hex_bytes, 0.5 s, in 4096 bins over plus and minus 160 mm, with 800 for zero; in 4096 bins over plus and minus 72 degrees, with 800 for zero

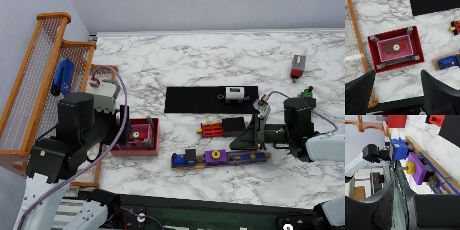R 95 775 332, -95 25 17, 28 94 19, 15. L -227 644 350, 21 64 74, 96 -1 -26, 70. Camera 865, -10 86 50, 99 12 0

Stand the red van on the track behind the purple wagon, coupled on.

D3D7E377E68E90B7FCA4A8008008008008008002C8
